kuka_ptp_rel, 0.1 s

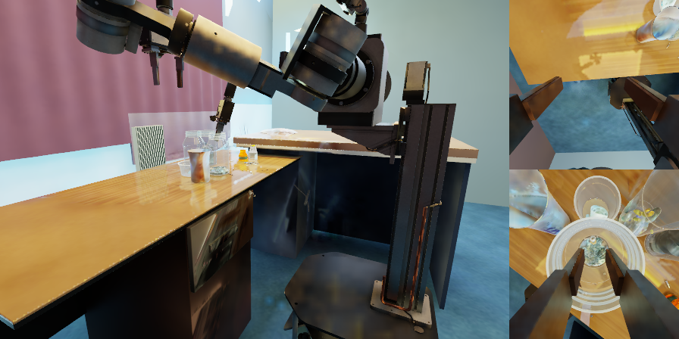R joints 5 109 4 -44 86 78 20, 552 70 161, 23 21 -95, 69 -72 1, 24. L joints -30 49 -10 -99 -119 115 -63, 422 452 362, 1 1 -100, -5 -100 -2, 74. Camera -160 1014 290, 47 -85 -23, -88 -48 0

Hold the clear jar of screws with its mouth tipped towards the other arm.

R: PTP_REL {A1 0.45, A2 0.01, A3 0.29, A4 0.17, A5 0.22, A6 0.38, A7 -0.15}
R: GRIP(23.3)
